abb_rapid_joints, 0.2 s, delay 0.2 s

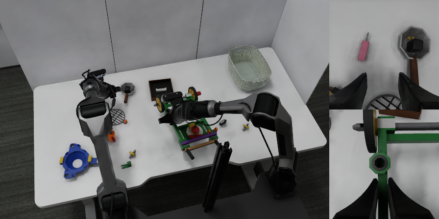R joints 58 113 -76 -33 38 71, 310 41 104, 49 17 -86, 18 -98 -9, 12. L joints 6 124 -90 -27 37 27, 513 272 61, 41 -25 -88, -13 -97 22, 41. Camera -433 230 1231, 57 -12 -81, -21 -98 0
T_ROB_R: MoveAbsJ [57.9,112.5,-76.2,-33.4,37.9,70.9], vmax, fine, tool0;
T_ROB_R: g_MoveTo 11.9;
T_ROB_L: MoveAbsJ [6.4,124.3,-89.8,-27.4,37.4,27.3], vmax, fine, tool0;
T_ROB_L: g_MoveTo 40.9;

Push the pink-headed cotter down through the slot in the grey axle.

T_ROB_R: g_MoveTo 0.0;
T_ROB_L: MoveAbsJ [7.3,125.9,-92.1,-24.1,35.2,35.2], vmax, fine, tool0;
T_ROB_L: g_MoveTo 40.3;
